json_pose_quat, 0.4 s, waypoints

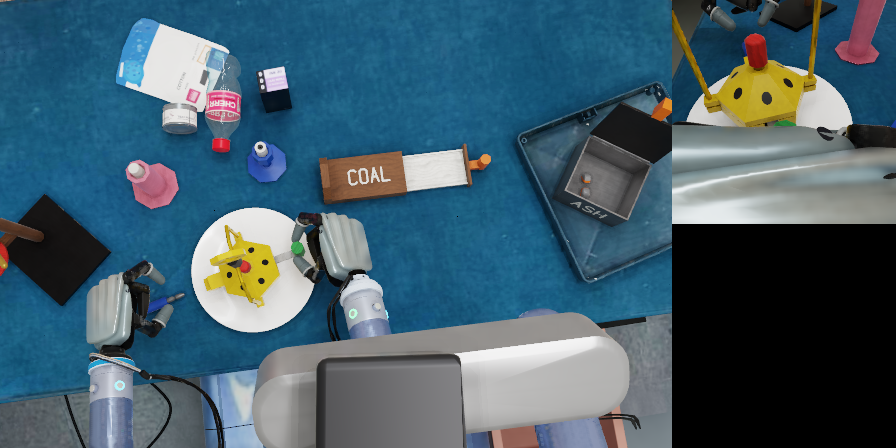R 372 57 86, -1 85 -52, 100 0 -2, 18, tips -32 86 129, -30 127 130, -28 83 92, -42 84 79, -72 97 92. L 311 272 77, 22 -71 -67, 96 28 1, 33, tips 17 80 124, 15 135 127, 15 85 84, 29 85 71, 58 99 87. Camera 239 3 1121, 16 -1 -99, -6 -100 0
{"right": {"position": [0.372, 0.057, 0.086], "rotation": [0.351, -0.619, -0.614, -0.341], "gripper": 0.018, "thumb": [-0.032, 0.086, 0.129], "index": [-0.030, 0.127, 0.130], "middle": [-0.028, 0.083, 0.092], "ring": [-0.042, 0.084, 0.079], "little": [-0.072, 0.097, 0.092]}, "left": {"position": [0.311, 0.272, 0.077], "rotation": [0.330, 0.550, 0.729, -0.240], "gripper": 0.033, "thumb": [0.017, 0.080, 0.124], "index": [0.015, 0.135, 0.127], "middle": [0.015, 0.085, 0.084], "ring": [0.029, 0.085, 0.071], "little": [0.058, 0.099, 0.087]}}

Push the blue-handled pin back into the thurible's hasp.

{"right": {"gripper": 0.000, "thumb": [-0.032, 0.085, 0.129]}, "left": {"position": [0.299, 0.327, 0.051], "rotation": [0.211, 0.582, 0.770, -0.155]}}
